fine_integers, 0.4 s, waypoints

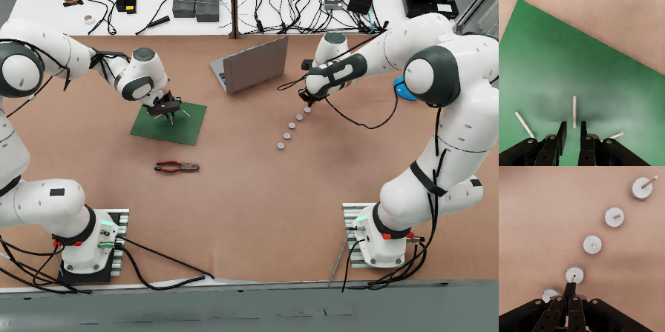R 518 -325 62, 0 1 -100, 0 -100 -1, 3. L 494 286 27, 0 0 -100, -24 97 0, 22. Camera -222 -25 1076, 40 -3 -91, -3 -100 2
51761,-32549,6173,-31313,31,38,296,49380,28575,2724,3859,-31135,65,2155

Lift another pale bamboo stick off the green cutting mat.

51724,-32683,6072,-31431,211,-14,0,49330,28589,2575,3835,-31133,68,2064
